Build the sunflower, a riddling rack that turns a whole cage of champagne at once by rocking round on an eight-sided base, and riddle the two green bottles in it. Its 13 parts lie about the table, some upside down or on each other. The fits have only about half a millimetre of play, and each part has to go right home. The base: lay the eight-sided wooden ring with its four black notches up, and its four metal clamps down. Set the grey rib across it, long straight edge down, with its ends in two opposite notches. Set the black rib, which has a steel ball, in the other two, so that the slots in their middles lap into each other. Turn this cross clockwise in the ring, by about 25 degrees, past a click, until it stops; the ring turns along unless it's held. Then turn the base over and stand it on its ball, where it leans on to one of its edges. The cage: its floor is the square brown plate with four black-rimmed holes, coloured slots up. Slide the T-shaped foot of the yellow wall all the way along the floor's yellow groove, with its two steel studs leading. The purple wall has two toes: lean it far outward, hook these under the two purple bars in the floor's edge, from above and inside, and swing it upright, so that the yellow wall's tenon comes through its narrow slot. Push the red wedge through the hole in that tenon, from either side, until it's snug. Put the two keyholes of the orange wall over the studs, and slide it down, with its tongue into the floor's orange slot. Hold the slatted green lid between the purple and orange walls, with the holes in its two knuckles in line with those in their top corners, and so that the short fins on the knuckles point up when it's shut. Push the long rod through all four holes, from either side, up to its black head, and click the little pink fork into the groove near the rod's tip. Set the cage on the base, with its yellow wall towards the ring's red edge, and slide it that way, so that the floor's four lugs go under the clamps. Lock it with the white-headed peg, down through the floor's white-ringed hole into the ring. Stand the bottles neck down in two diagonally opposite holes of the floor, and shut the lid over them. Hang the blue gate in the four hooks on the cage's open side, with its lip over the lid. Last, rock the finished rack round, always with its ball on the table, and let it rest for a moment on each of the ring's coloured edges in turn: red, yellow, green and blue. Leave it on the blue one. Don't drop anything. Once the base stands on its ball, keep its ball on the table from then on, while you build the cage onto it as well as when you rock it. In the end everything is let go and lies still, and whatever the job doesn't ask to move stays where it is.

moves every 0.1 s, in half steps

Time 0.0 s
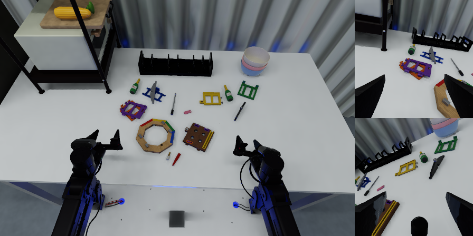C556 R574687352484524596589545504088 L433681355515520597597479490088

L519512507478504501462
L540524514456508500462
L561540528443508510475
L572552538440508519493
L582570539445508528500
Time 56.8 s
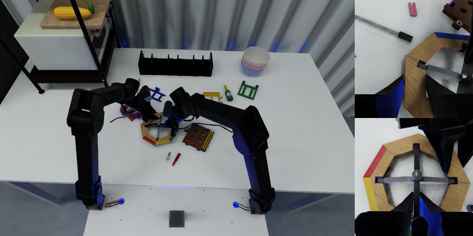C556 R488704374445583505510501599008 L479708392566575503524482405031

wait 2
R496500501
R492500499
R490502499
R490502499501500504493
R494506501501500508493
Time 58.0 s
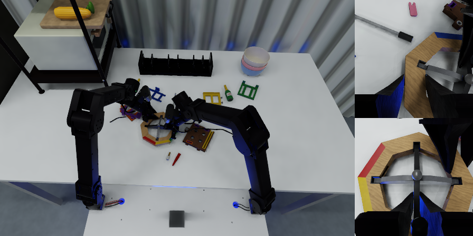C556 R488708374438579506510500600008 L478708392566575503525482405031

R496496501499500510493
R496494499501500506493
R498492498
R498492500
R498492500
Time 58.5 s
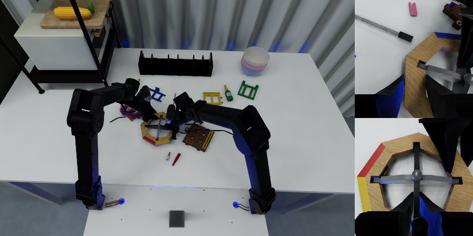C556 R488708374437577507510500599008 L478708392566575503525482405031

R498492498
R498492498
R498494498
R498498500
hold
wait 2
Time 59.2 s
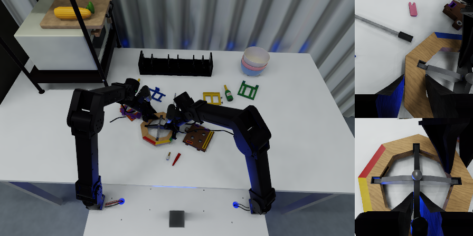C556 R488707374436577507510500599008 L478708392566575503525482405031

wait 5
R500504500
R500508500
R500512500500500498493
R502516500
R502516500
R502514500
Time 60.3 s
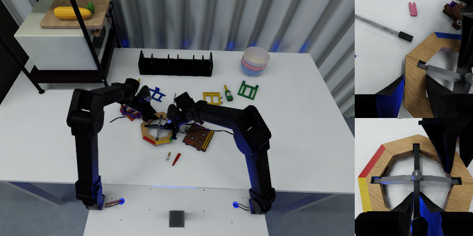C556 R488708375435576506510500600008 L478708392566575503525482405031

R502514500
R502514500
R502512500
R502512500
R502510500
R504506499
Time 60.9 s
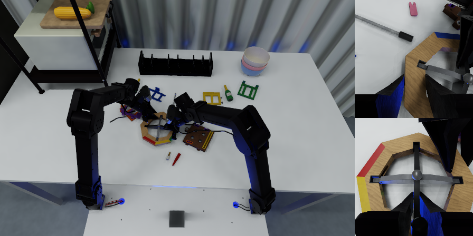C556 R487709375435576506510500600008 L478708392566575503525482405031

R502506500
R502506500
R504506499
R502504500
R502504500
R502504500
R502504500
R502504500
R502504500
R502504500
R502504498500512500493
R499502494500524502493
R499502492497532505493
R499502492495534505493
R499502494494522503493
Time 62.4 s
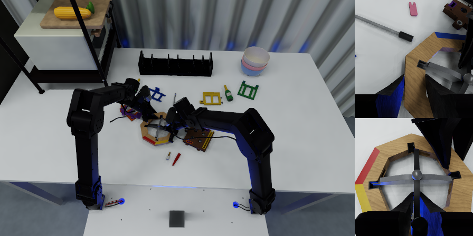C556 R487709374436575519526498597008 L478708392566575503524482405031

R502502498494512503493
R502502500496506501493
R502502500496504501493
hold
hold
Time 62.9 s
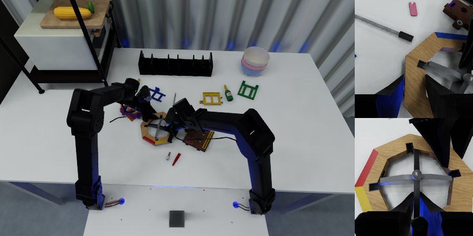C556 R487709374437575520529499596008 L478708392566575503524482405031

hold
hold
hold
R501502496498512500493
R499500494498522500493
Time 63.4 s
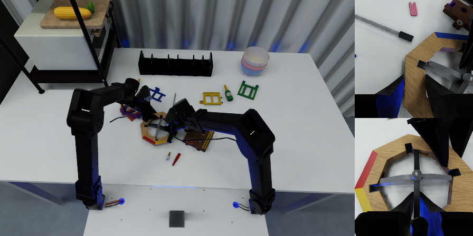C556 R487709373437575522533500594008 L478708392566575503524482405031

R499502492498530500493
R499502494498532500493
R497502494498534500493
R497502494498534500493
R499500494498532500493
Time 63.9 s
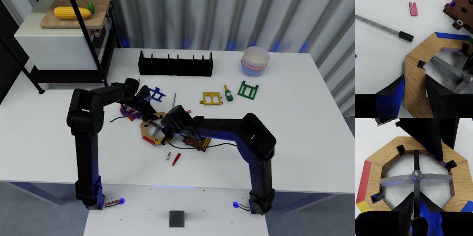C556 R486709372444574537555500584008 L478708392566575503524483405031

R499500494498530500493
R499502496498520500493
R502502498498512500494
R502500500
hold
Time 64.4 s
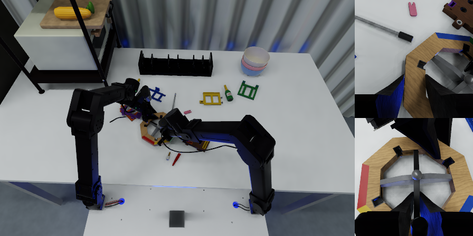C556 R486709371448574542562500578008 L478708392566575503524483404031

hold
hold
hold
hold
hold
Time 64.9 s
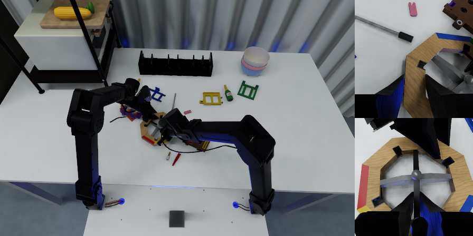C556 R486708371448574542563501577008 L478708392566575503524483404031

hold
hold
hold
hold
R502500502500490498493
R502500502500482498493
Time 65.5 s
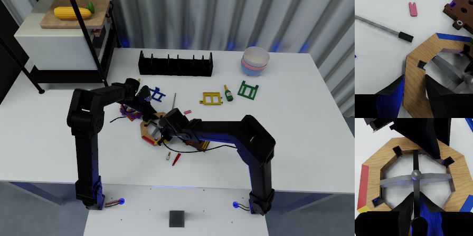C556 R486708372447575541563502578008 L479708392566575503525482405031

R500500502500482500493
R500500500502488500493
R500502500504492497493
R500502500504492497493
R500502500504492497493
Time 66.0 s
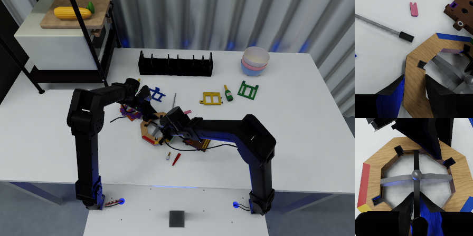C556 R486708372446575538560502580008 L479708392565576503525482405031

R500500500502492498516
R500500500502494498516
R498498500502496500513
R495488505
R495488505
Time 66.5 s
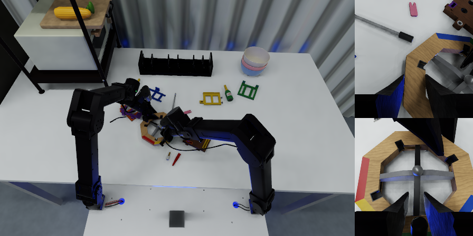C556 R487710371447576536558501582022 L479708392566575503525482405031

R495488505
R500484500
R504480497
R517468494
R531464488
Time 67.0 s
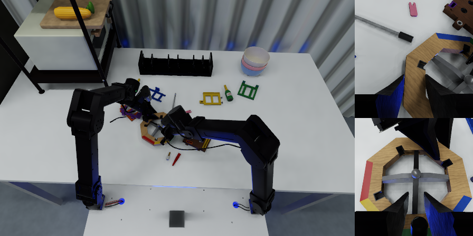C556 R488705371445575538558501582022 L479708392566575503525482405031

R550450495500506500500 L500484500
R561442503500512500500 L500466500
R582430521504520501500 L506454499508506497490
R595426531504524501500 L512444502517510494490
R614424536506530499500 L526436498531520488490
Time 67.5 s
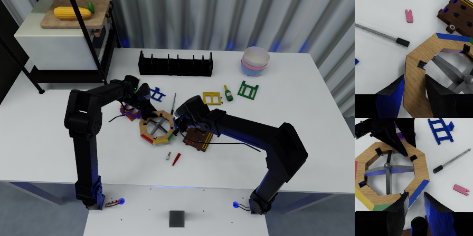C556 R505688375449572548568499574022 L479702391566575503521486403031

R622422533506532499500 L537426493540530482490
R628426520506534499500 L545420490548536479490
R629430512504534501500 L543418490551536479490
R600458492485532508512 L540422486553536478490
R570482480468530517512 L538422482553536478490
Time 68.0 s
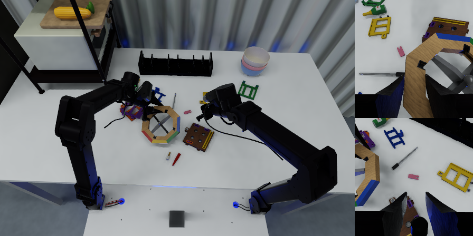C556 R532673380462571560585501553030 L487687388577563508495519402031

R519514461439528527518 L537426479554536480490
R485526450422530535512 L537428477554534480490
R465534440410532537507 L535432473556534480490
R467534438408536533500 L531434473556532480490
R467520440409540527500 L528440470556532480490
